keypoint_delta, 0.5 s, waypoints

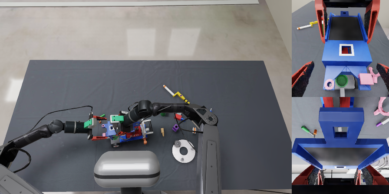R -128 1004 323, -63 77 -11, 14 -3 -99, 80. L -200 1006 316, 90 42 10, 13 -3 -99, 96. Camera 1208, 2 89 45, 100 -2 0

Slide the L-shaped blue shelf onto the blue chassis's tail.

R500500500506499459495501541 L525511502501499497499501505
